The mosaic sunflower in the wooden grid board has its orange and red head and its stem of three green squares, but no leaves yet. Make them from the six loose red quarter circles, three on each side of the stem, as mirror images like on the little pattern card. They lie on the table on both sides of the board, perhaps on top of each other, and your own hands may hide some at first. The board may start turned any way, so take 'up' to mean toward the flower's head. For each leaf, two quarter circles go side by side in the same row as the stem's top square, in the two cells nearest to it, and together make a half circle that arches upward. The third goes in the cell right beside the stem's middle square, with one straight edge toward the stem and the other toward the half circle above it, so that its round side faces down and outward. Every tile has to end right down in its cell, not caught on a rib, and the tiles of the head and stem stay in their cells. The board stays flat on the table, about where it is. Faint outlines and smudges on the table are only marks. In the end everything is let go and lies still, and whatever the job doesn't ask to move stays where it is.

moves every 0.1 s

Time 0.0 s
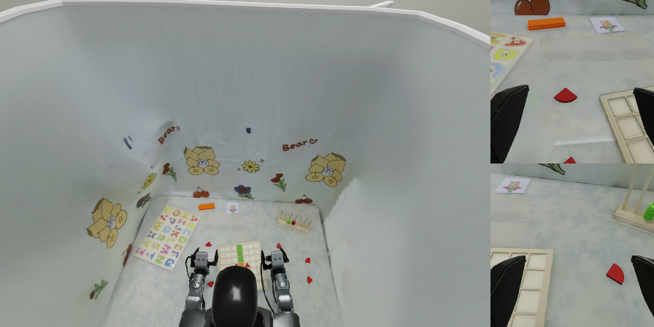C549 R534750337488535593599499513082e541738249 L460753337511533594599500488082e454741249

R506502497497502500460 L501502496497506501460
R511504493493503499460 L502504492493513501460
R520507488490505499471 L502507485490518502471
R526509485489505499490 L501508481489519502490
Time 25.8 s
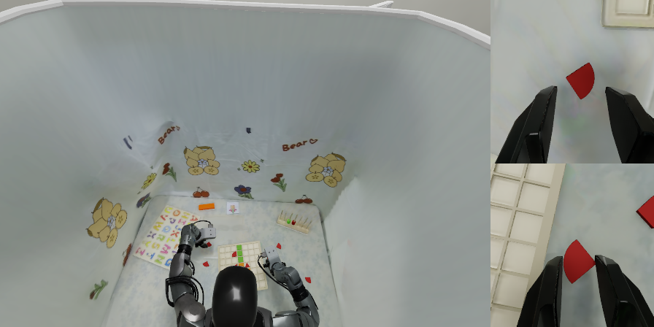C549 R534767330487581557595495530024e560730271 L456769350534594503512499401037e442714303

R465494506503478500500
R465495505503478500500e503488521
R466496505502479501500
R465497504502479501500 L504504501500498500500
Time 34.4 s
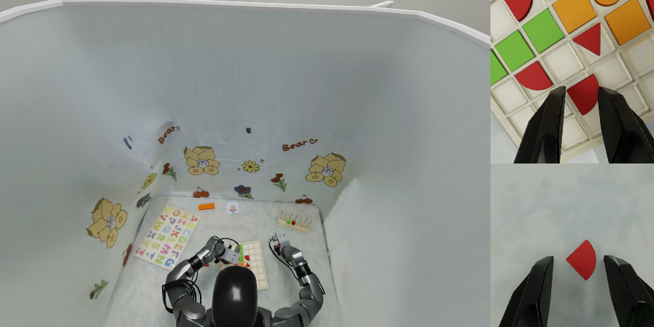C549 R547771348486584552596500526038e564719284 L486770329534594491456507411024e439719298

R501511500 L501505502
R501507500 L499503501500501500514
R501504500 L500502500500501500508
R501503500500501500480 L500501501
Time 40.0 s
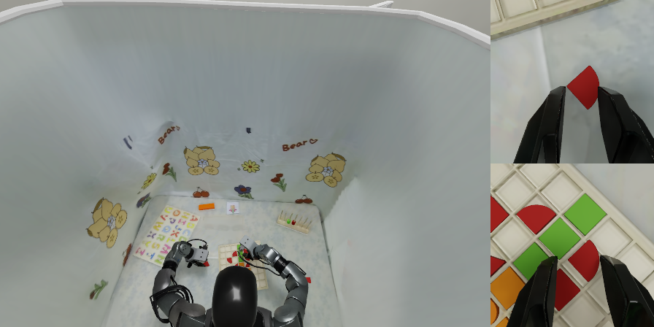C549 R504771339453584529561507579032e551719295 L456773327555582487477500403024e429717290

R496502491 L501494499499501500495
R497501493 L506487499500495500505
R497501494 L507481502501487500500
R498498496 L516482503502482499500e484481487
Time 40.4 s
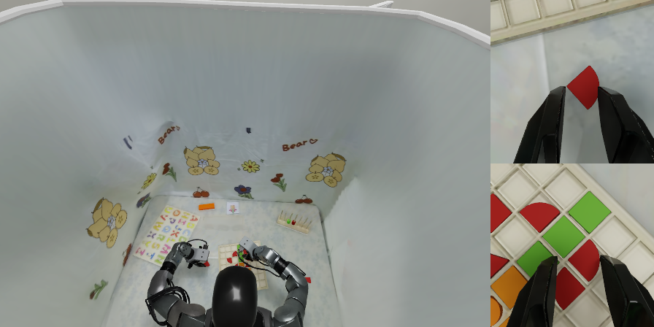C549 R504771339454584530561506579032e552720294 L458770327555583491485500401024e426714287

R498495497 L524485506502481498500e489485492
R510489492498502500506 L525493503500481499500
R523485489498504498506 L525497503500480500500
R533487485498505498500 L518499502500482501500
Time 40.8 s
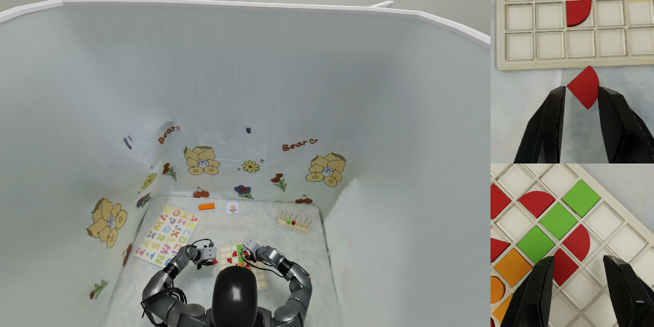C549 R507768337456585530563505577037e555719293 L466767328557582504505501400024e424711286

R534493482497504498500 L514498503501485501500
R535495482497504499500 L512497504502486500500
R523496487498502500500 L508497503501490500500
R523497487498502500500 L510497503501491499500
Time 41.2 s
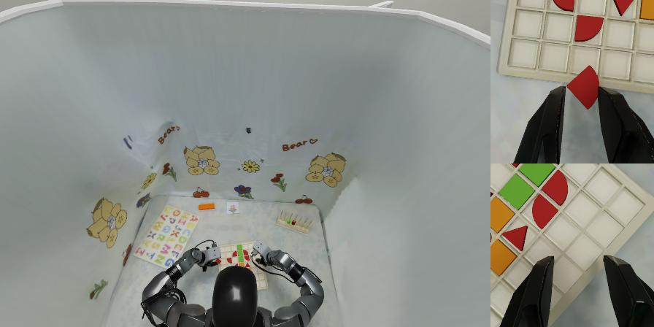C549 R521766332461587531567504574038e564716286 L471768328554583514522502403024e424712285

R528499485498503500500 L513497504502490499500
R536499484498504499500 L516497504502488499500
R523498489498503500500 L511498502501491500500
R522498489499503500500 L510498503501491500500
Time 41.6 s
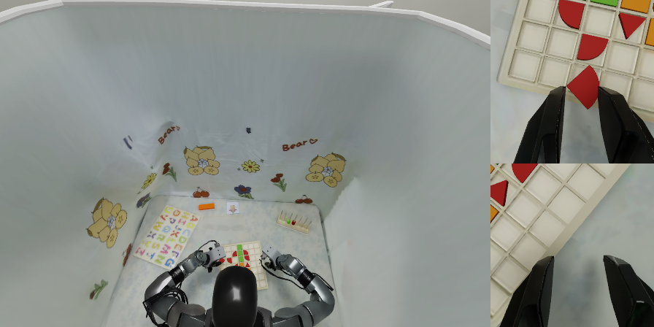C549 R532766327465588531570503571038e571712280 L475767329552583522534504406024e425714286

R528500486498504500500 L512498504501489500500
R538500484498505499500 L515498503501488499500
R524498490499503500500 L510498502500491500500
R524498491499503500500 L509498502501491500500
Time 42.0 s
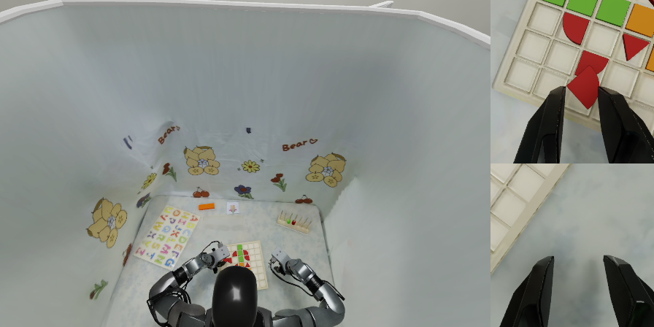C549 R542766323468590531573503568038e575708274 L479768329549583527544504410024e427717287

R530499489498503499500 L511497503501490500500
R540500485498505498500 L515496504502488500500
R529500491499504499500e506491484 L509497503501491500500
R529499492500504498500e504492485 L509498502501491500500
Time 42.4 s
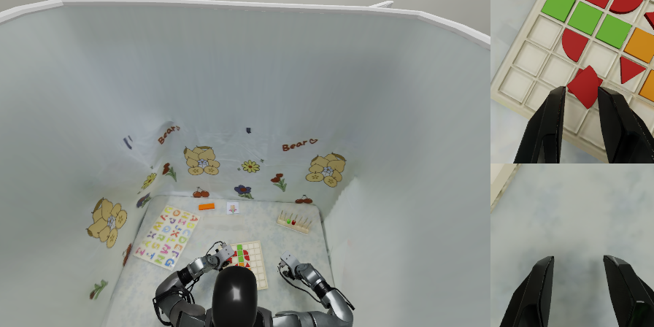C549 R552766318470591529576504565038e578703267 L483767330544583534555505417024e432722288

R535499491500504497500 L510498503501490500500
R543500487499505496500 L514498503501488500500
R531499493500504498500 L507498503501491501500e516515500
R530499493500504498500 L507499503501490501500
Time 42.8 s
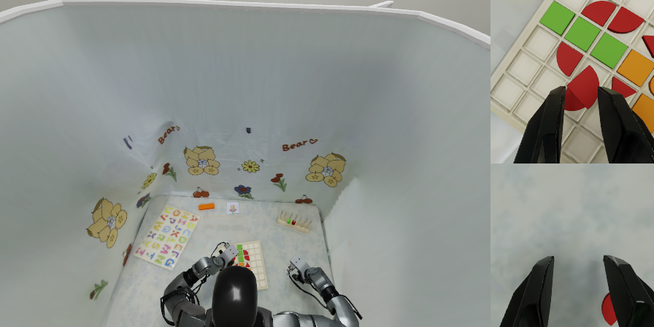C549 R563766314473592530578503562038e579699263 L488767330540583539563506423024e437727289

R531501491499504498500 L506499504501490501500
R534502490498505497500 L508499503501490500500
R529501492499504497500 L505500503500491501500
R521500494499503497500 L504500501500494500500
